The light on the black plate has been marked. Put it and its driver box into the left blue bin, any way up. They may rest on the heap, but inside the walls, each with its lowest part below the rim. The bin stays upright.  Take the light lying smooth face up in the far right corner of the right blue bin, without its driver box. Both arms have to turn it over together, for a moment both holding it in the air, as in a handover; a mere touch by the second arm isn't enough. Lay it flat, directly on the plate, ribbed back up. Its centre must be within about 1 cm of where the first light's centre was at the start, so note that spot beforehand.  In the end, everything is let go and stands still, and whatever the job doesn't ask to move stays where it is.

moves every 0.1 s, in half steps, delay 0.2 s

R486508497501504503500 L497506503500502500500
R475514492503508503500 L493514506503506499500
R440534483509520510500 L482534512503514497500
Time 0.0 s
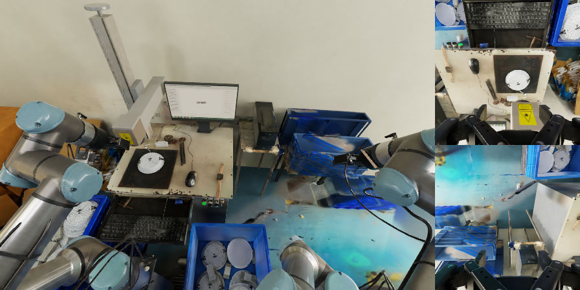C547 R623636354502588548400498508087 L401632370504587549400502505088

R409552475512530513500 L473552520506520496500
R370574465518542520500 L461572528508528495493
R341592458522552526500 L454588536510534491493
R319604452525558529500 L446600539512540492490
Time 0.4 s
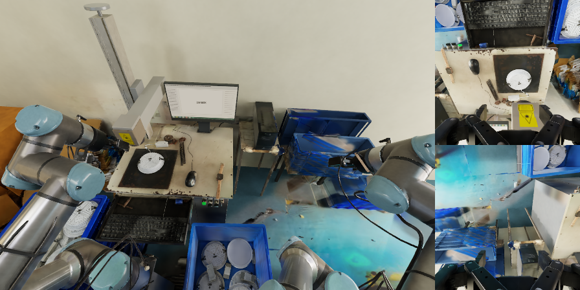C547 R613641351503585552402492519087 L398638372510586550401504513088

R308612447527562530500 L443606542513542490490
R303614445529564530500 L440608543514544491490
R300616442529566530500 L438610543514544491493
R298618441530568533500 L438610543514544491491
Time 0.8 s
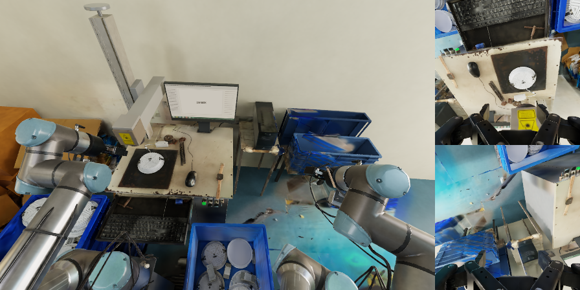C547 R591654346508581558411479540087 L392650377522583551405506530078

R291622436532570534500 L438610543514544491493
R296638430535574537500 L438610543514544491491
R299652422539580539500 L439612541515544489493
R312676410542584540500 L439612541515544489492
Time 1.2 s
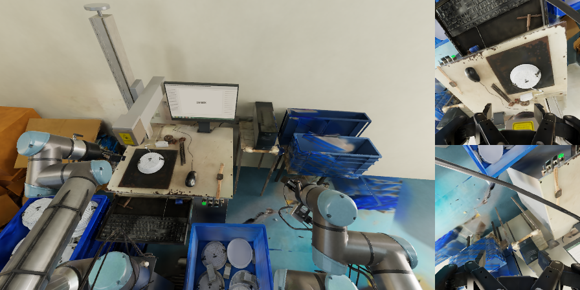C547 R572666341514577562425466558087 L385663383535579550412508548071

R326698401544590541500 L439612541513546488493
R341720389547594544500 L439612541513546490492
R356738380549598545500 L438610543514544491493
R367754373551600545500 L438610543514544491492
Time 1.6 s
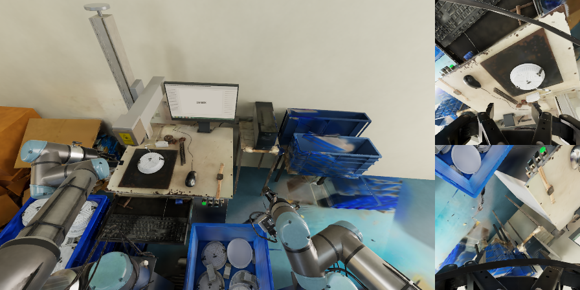C547 R556682334522573565448453571087 L378677388547575547424509564064

R373768367555602547500 L438610543515544489493
R379780363555604547500 L438610543513544488492
R382790360557606548500 L438610543513544488493
R392804364557604546494 L446606546513542490492
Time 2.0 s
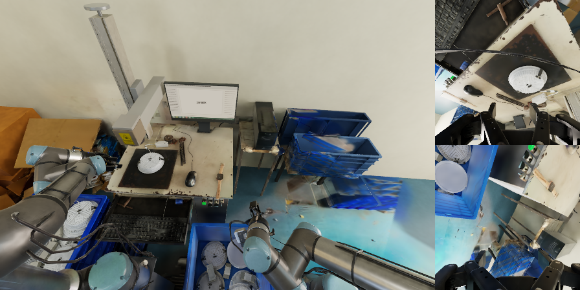C547 R546700326531570565472442576087 L372688392557571542435508576058

R401816367555602545494 L452602548513540490493
R415830375552596542484 L467590552512536492492
R431842383549588538484 L479582554509532493493
R447850394545580534478 L492572559509528493492
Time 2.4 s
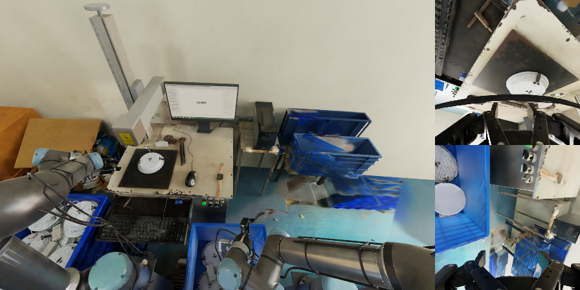C547 R536722317541566563501431572083 L365701398567566534450506586051

R462852404540572530479 L501566563508526495494
R476836418533560526478 L509562566508526495493
R489808434526548521480 L513558567507524494494
R497766452518534515483 L513558565507524494493
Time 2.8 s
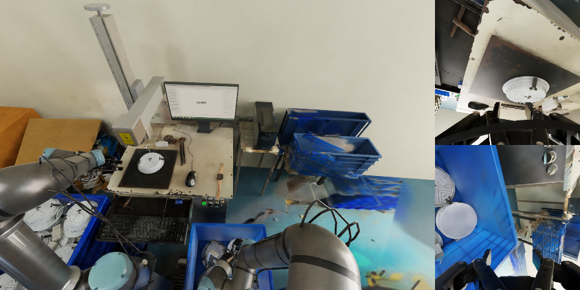C547 R529764305552562559533422553061 L364710406573563528462503592044

R500736466511524511485 L515556566507524494494
R502712479506514507488 L515554561507522494493
R501698487503508503490 L512550558506520496494
R501678492502504501491 L510540547506516496500
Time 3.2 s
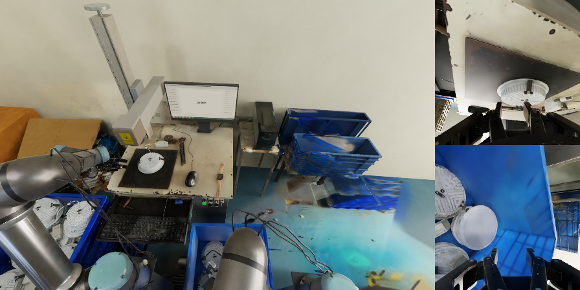C547 R528790301555562556542421545047 L366716412576561523470502595039

R502662494502502501492 L507532537503512497500
R501628496500500500494 L506520524503508499500
R501600498500500500495 L505512515
R501566498 L503506508
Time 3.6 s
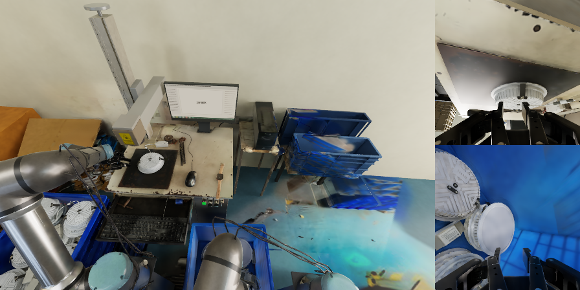C547 R528813300556561556543421543038 L367721418579559519477500597035

R501540498 L502504505
R501522498
R501512498
R500506500
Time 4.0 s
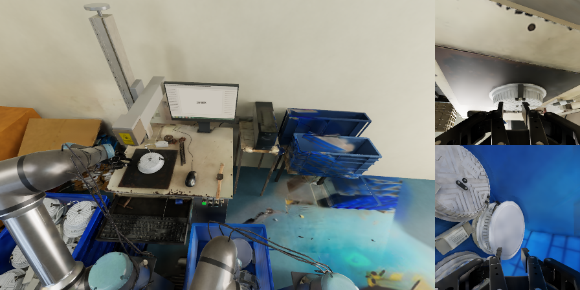C547 R528819300556561556543421543036 L367721419579559518477500597035

hold
hold
R500496500
R500496500
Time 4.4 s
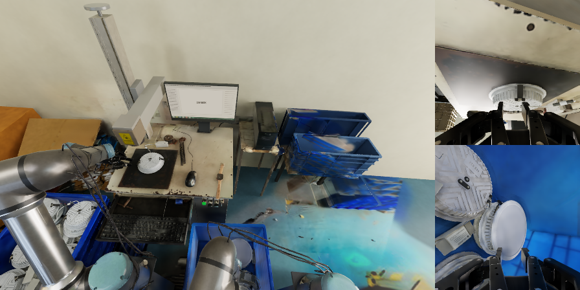C547 R528820300556561556543421544036 L367722419579559518477500597035

R500496500
R500496500
R500496500
hold
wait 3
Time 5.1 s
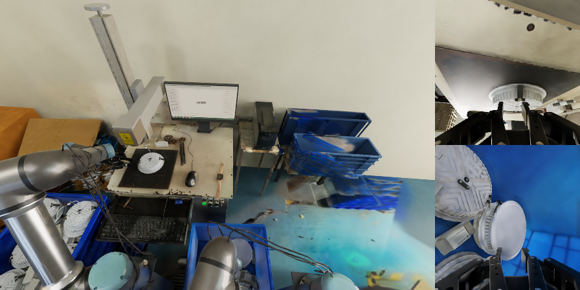C547 R528819300556561556543421544036 L367722419579559518478500597035

hold
R497508503 L501504503
R491514507 L502508505
R481532516 L508522514
R474548524 L513534522
R476556529 L516544530
R479558533 L521550534
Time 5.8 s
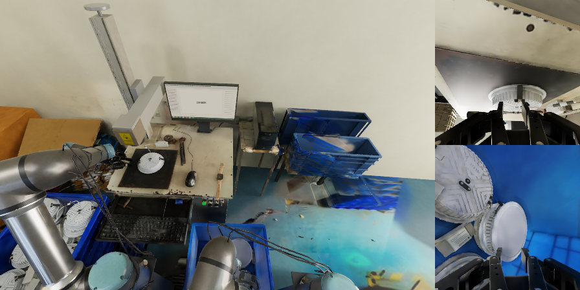C547 R527821301556562555544421544036 L368723420579559518477500597035

R492554531 L521548529
R504548529 L522544526
R514542529 L521538519
R520538527 L518532514
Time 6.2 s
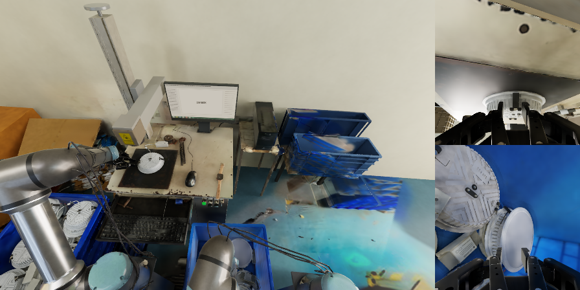C547 R525829305556562555543421544036 L370729423579559518477500597035

R519530522 L515524510
R517522517 L511520504
R510516513500500500464 L507514503501498498465
R508510507500500500464 L506510502501498498465
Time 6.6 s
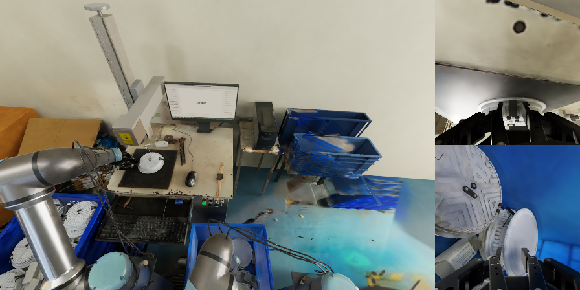C547 R527832307556562555543421544036 L372732425579559518477500597035

R504506506500500500464 L504506501500498500465
R503504503 L504504501
R501504503500500500478 L502502501498500499475
R502502501500500500488 L503502499498500499487
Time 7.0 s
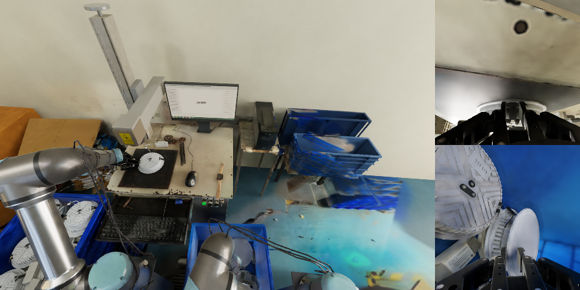C547 R528833308556562555543421544012 L372733425579559519477500597013

R502502501500500500488 L503502499498500499487
R500498500500500500488 L499498497500500500487
R500494500 L497494497
R499484497 L491484490
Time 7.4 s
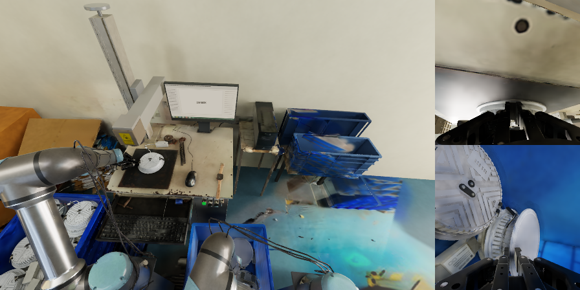C547 R528833308556562555543421544012 L373733425579559519477500597013

R497474497 L486474486
R494454493 L475456475
R490438492 L467442468
R487414489 L456424453500496500490
R486394486 L447408439500492500490
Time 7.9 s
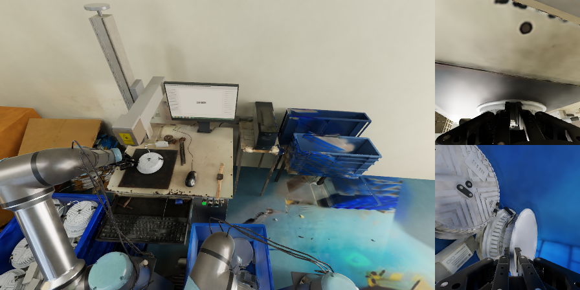C547 R528830308556562555543421544011 L371730423579559519477500597013

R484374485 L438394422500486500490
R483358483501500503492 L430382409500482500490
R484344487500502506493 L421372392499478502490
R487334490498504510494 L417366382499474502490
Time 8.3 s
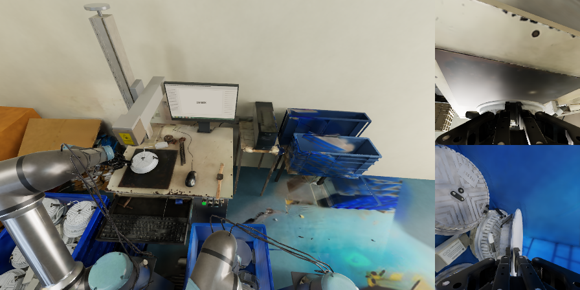C547 R525815307556562555544421544006 L363717414578559523472501596013

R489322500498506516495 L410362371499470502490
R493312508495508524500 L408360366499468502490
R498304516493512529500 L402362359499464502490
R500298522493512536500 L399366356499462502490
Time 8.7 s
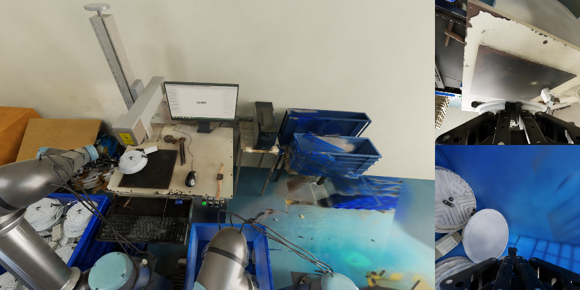C547 R524797306554565554548424543000 L354703401575559530462501593013

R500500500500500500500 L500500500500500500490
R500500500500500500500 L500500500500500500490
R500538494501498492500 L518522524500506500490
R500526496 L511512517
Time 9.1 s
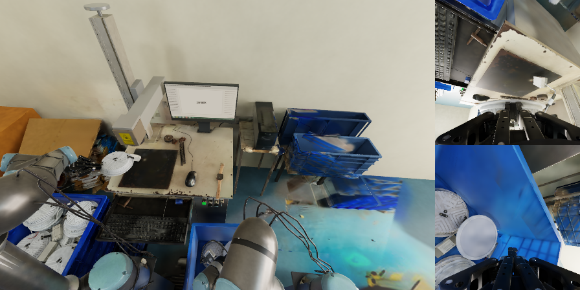C547 R523782308550570551556429543000 L347693391571560537454501589013

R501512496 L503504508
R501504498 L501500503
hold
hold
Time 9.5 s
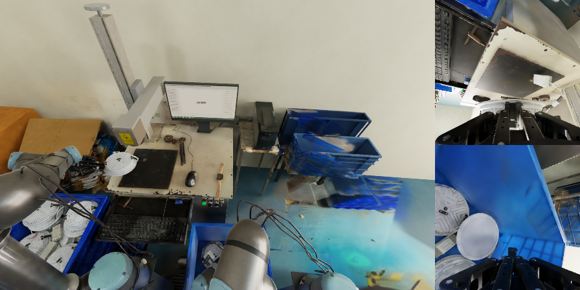C547 R524785308551569551554428543000 L348695393572560536455501589013

hold
hold
hold
hold
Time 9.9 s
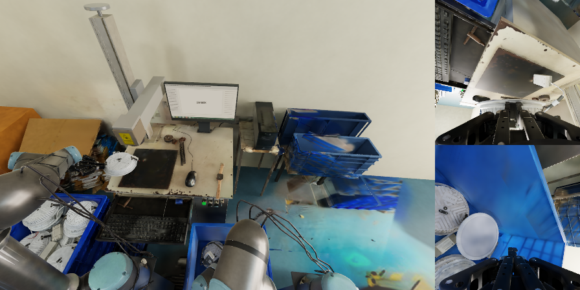C547 R524785307551569551553427543000 L348695393572560536455501589013

hold
hold
hold
hold
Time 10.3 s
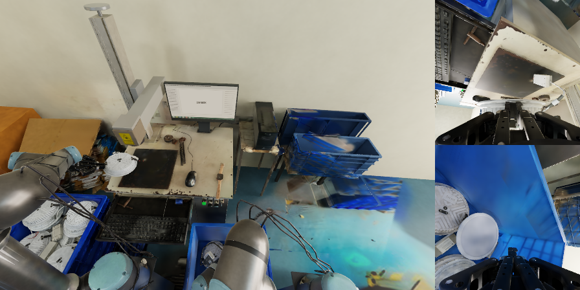C547 R524785307552569551553427543000 L348695393572560536455501589013

hold
hold
hold
hold
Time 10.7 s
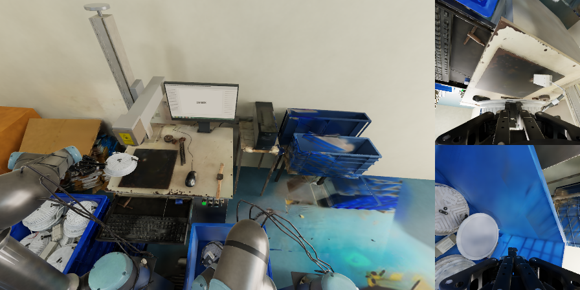C547 R523785307551569552554427543000 L348695393572560536455501589013

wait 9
R501508498 L493492491
R500518496500498500500 L488484482500496500490
R501542487501496496514 L466462455500488500490
R498562482502494494509 L448442430500480500490
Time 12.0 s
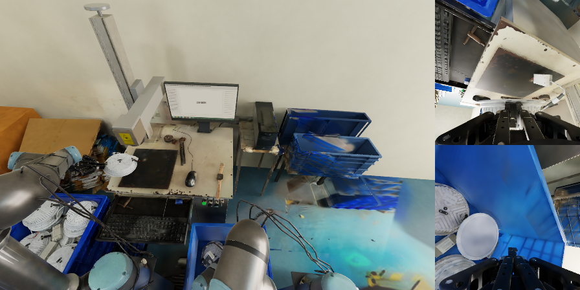C547 R524785307551569551553427543000 L348695392572560536455501589013

R497590473504490491518 L423422395499470502490
R498614467504488489518 L403408368497462501490
R497630463505486487516 L384404346497456501490
R497640458505486487517 L372406332497452501490
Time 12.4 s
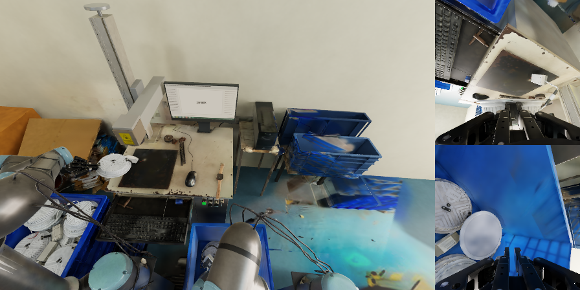C547 R524794305552567553550426544010 L341687383568560542447500585013

R498634461505486487518 L365414323497448501490
R499624463504488489516 L360422317497444503490
R500600472504490491511 L361436309497442503490
R500576478503492493509 L362448303497440503490
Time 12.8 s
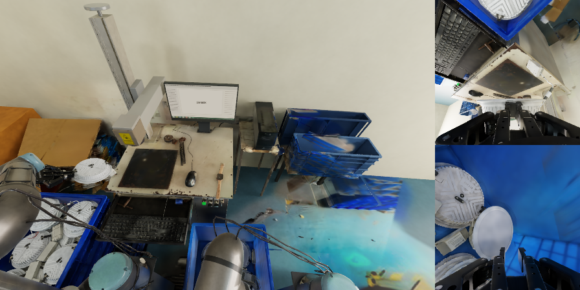C547 R523810300552563558544422546027 L325676364558561554431501572013

R499550485502496494500 L367466296497438503490
R499530491 L371480291497438503490
R500516496 L379502286497438501490
R501508498 L386518284497438501490
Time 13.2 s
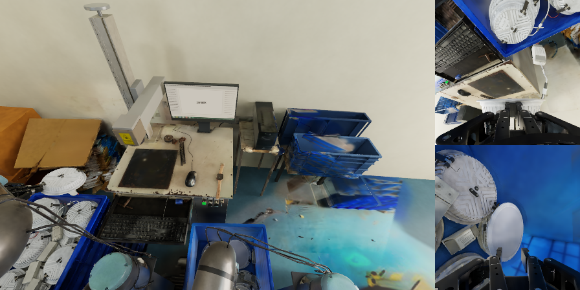C547 R523819298552561560540421546036 L306670337540562568413501550013

R501504498 L397546284497440501490
L404570287497442501490
L417602299497448501490
L430628310497454501490
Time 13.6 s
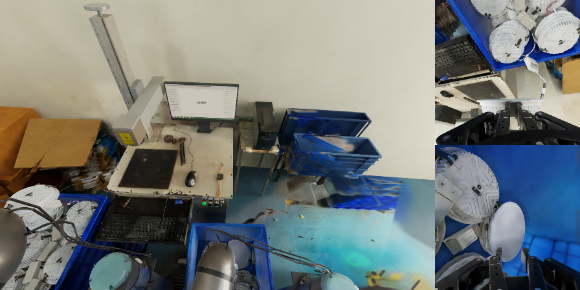C547 R523819297553560560539420546036 L293674312521563575404500527013

L446640335497462501490
L458646359498470499490
L472626395498478499490
L483604423498486499490
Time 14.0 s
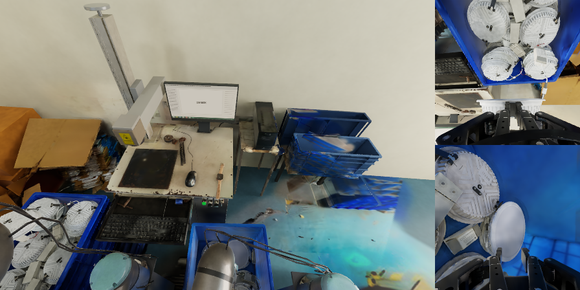C547 R523819297553560560539420546036 L285689291508564577401500510013

L491570451500492500490
L496544471
L499526485
L501516492
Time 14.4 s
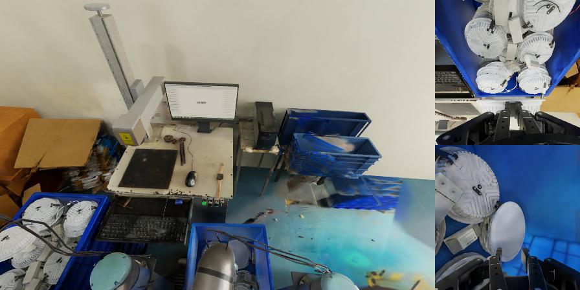C547 R523819297553560560539420546036 L284698284504564577400500506013

L501510496
L501506498
hold
hold
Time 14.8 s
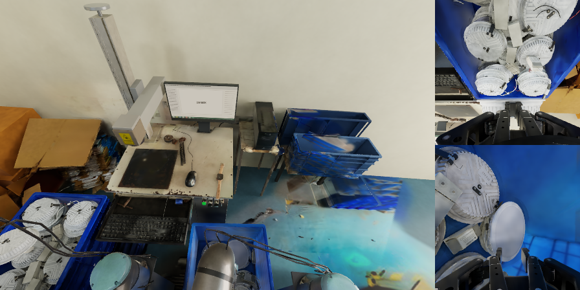C547 R523819297553560560539420546036 L284700283504564577400500506013

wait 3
R497506503 L500510500
R494512504 L500522500
R485530511497500501500 L500556500
R479546515 L503586499
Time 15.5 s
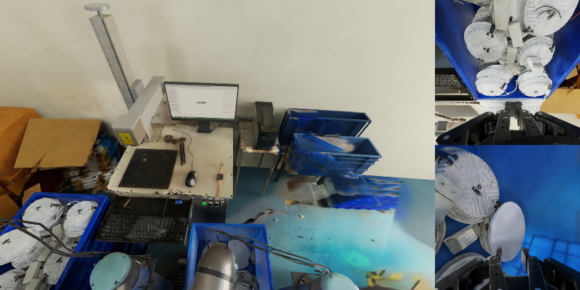C547 R523820298553561560540420546036 L284701283504564577400500505013

R477556521 L503618499
R478560524499500502500 L503638499498498499490
R489556524 L503652497
R499548525 L503658497
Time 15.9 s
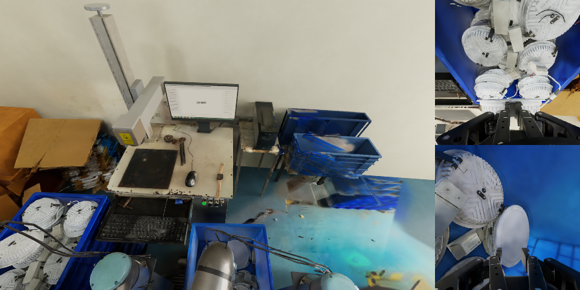C547 R520825299552561559540421546036 L284711283504564577400500506013

R508540524 L503660497
R514536525 L503660497
R517532524 L503646497
R519528522 L503632497
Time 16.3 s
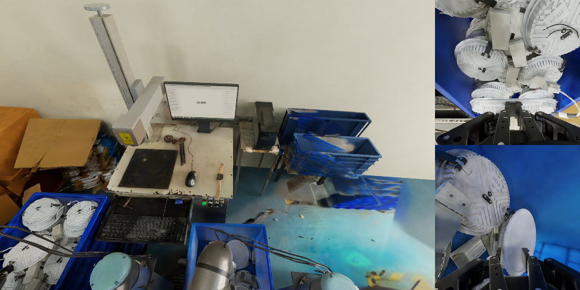C547 R520831303552562559541421546036 L284732283504564576400500505013

R517522517 L503608497
R514518514 L503588497
R509512510500500500464 L503572497
R506508507500500500464 L503560499
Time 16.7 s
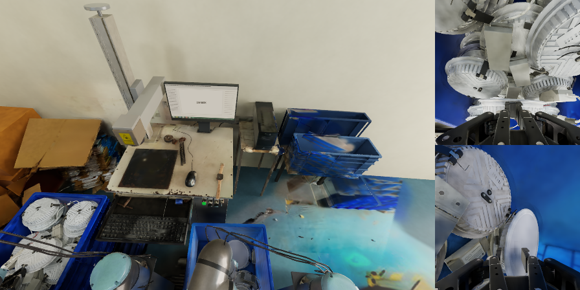C547 R522833305552562559541421546036 L284746283504564576400500505013

R505506504500500500464 L503546499500500500523
R504504501 L503536499500500500523
R504504501500498500477 L503524499500500500523
R503502499498500499485 L501516498500500500522
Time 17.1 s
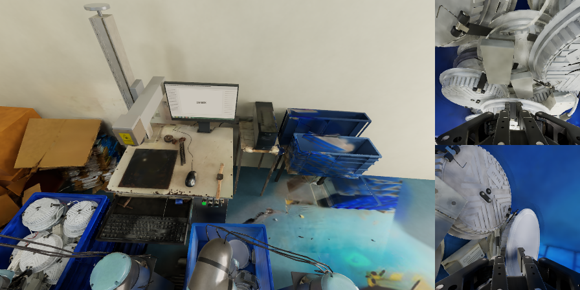C547 R523834306552562559541421546016 L284752283504564577400500505016

R503502499498500499485 L501510498498500499519
R501502498498500499485 L501506498
L498502499
L498502499
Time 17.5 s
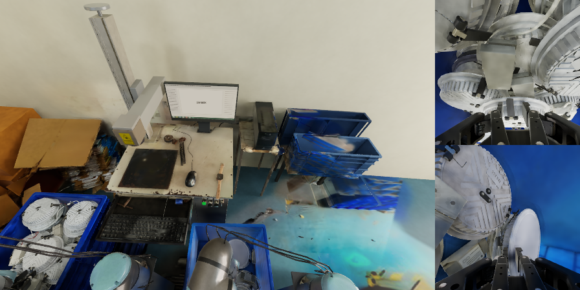C547 R523834306552562559540421547016 L284753283504564576400500505036

hold
hold
hold
hold
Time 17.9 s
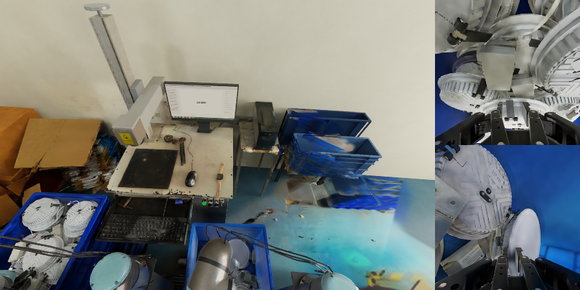C547 R523834306552562559540421547016 L284753283504565576400501505036

hold
R501498498 L501494498
R501494498 L502490494
R501484498 L501474487
R499476497 L499460480
R499460497 L500436478
R497448497 L500418478
R498432495 L504392491500502500500
R496418494 L506372502498504499500
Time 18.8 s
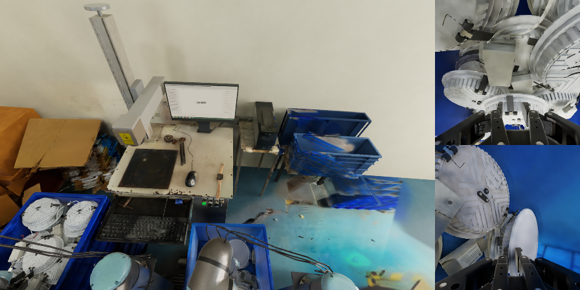C547 R523830306552562559540422547013 L284747280504565576400501505036

R496404494502500501488 L510350519499506497500
R496392494502500501489 L513334533497508497500
R496384494500500500491 L519328546497510497500
R497378497499500502492 L525324552495512496500
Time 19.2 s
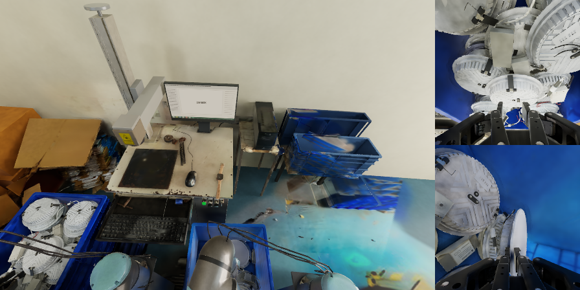C547 R522819305552562559540421547007 L285730282506565575400502507036

R494366498498502506494 L545340567493514495500
R494356500498504510495 L564358578493516495500
R492340503495506518495 L595386597492520493500
R491326507495508524495 L620412611490524492500
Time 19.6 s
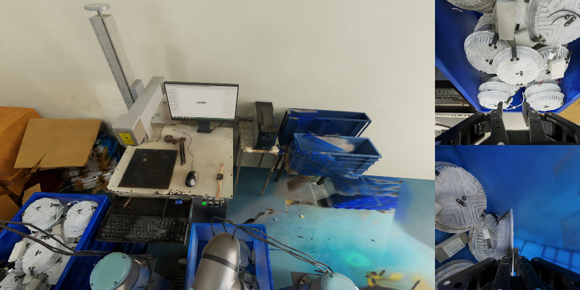C547 R522806305551563559542422547005 L288713288511567574401504512036

R488312508493512529495 L640432621488526491500
R487302510491514535495 L652444627487528489500
R487296512489516541495 L660452630487528489500
R488290515488518547495 L663456632487528489500
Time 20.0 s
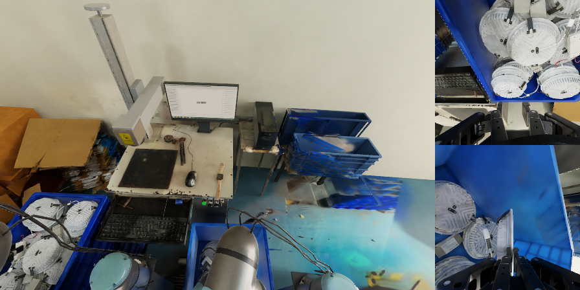C547 R520782306546570554553429547005 L305702304522569569403508523036

R489286517485520554495 L665458633487528489500
R490284520485524561495 L665460633487528489500
R490282520484526564495 L666460631487528489500
R492280521482526568495 L666460631487530489500
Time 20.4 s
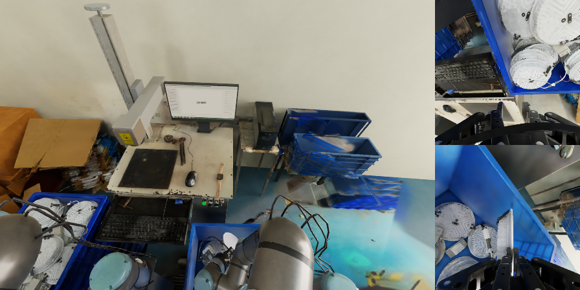C547 R518760308536580548568443546005 L322697318532571562406514532036

R491282524481526570495 L667460629487530489500
R489284528481528572495 L667460629487530489500
R482298547482528574495 L670464621487530489500
R473312565481530576495 L674466616487530489500
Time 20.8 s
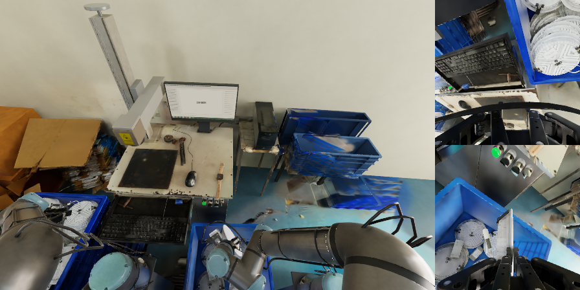C547 R516731312513592537588472539005 L344692337544573553412521544036

R462336593480530578495 L681472604487530489500
R450352618480530580495 L684478595487530489500
R442366638481532583495 L689482588487532489500
R439376652481532583495 L691484582487532489500
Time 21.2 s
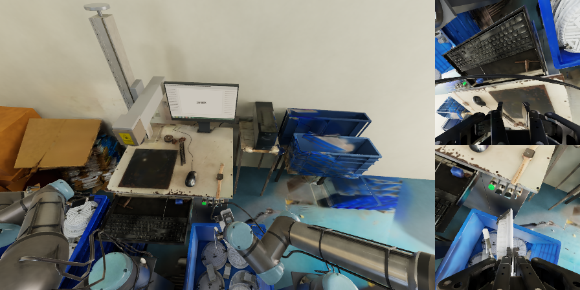C547 R512711322487595528596505528005 L365688350553573543420528553036

R435382662481532583495 L693486579485532488500
R434384665481532583495 L695486578485532488500
R432398665482532581495 L694488575485532488500
R429410661480530578495 L692488574487532489500
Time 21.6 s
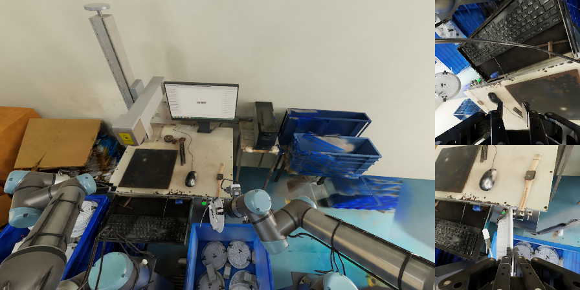C547 R504697340458588525591539513005 L387686360562572531429534561036

R425434655483528573495 L684494567487528489500
R421456649482526568495 L676498561489526489500
R415476643484524564495 L664506548490522492500
R412490638485524561495 L654514540492518493500
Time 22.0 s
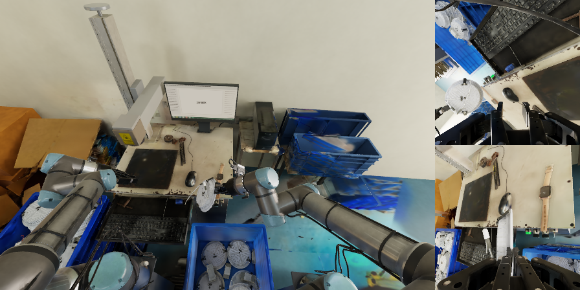C547 R495688360436573525575566499005 L410686369568571519439541567036

R418498625485522556495 L644520532494514493500
R422502613487520551495 L638524526495512496500
R438504589489514541495 L627526521495510496500
R452504569492510531495 L618524518495510496500
